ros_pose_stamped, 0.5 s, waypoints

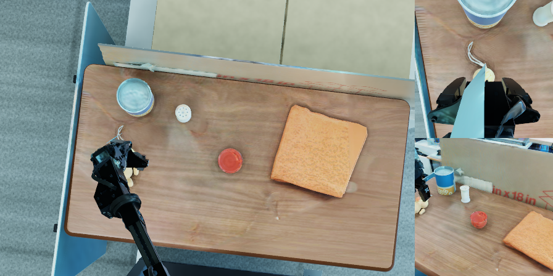R 303 195 52, 18 -3 -98, -4 -100 2, 50. Camera 271 52 1240, 7 -1 -100, 12 -99 1
pose: {position: {x: 0.3032, y: 0.1955, z: 0.0523}, orientation: {x: 0.996, y: -0.021, z: 0.089, w: 0.011}}
gripper: {position: 0.0496}

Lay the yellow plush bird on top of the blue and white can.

pose: {position: {x: 0.3067, y: 0.1944, z: 0.0350}, orientation: {x: 0.996, y: -0.025, z: 0.089, w: 0.011}}
